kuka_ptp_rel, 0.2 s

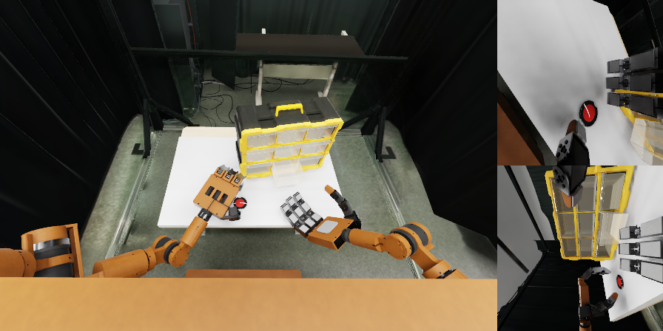R joints 103 -54 -124 -89 48 47 162, 477 -268 148, 69 35 64, 9 -91 41, 104, tips -131 -34 145, -211 -153 120, -188 -184 117, -161 -210 104. L joints -109 -87 -20 41 -55 53 -149, 491 49 44, 2 2 -100, 94 33 2, 77, tips -133 52 135, -170 140 126, -145 167 126, -117 191 115. Torso joints 622. Camera 86 -1 857, 59 -2 -80, 0 -100 2

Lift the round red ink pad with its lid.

R: GRIP(102.8)
L: PTP_REL {A1 -0.99, A2 -3.19, A3 -0.07, A4 -7.70, A5 2.49, A6 2.44, A7 -4.01}
L: GRIP(76.3)
